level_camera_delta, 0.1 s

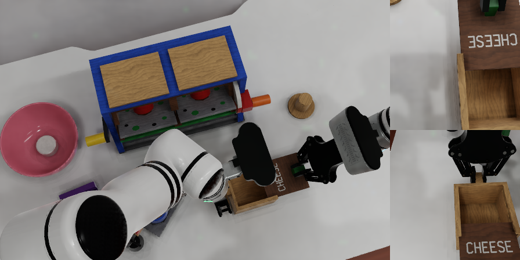R 195 878 190, -55 82 -16, -28 0 96, 12. L 51 904 148, 18 98 5, 29 0 -96, 12. Camera 947, 0 96 29, 100 0 0

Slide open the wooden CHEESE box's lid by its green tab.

R500500501500500500516 L498500501500501501516
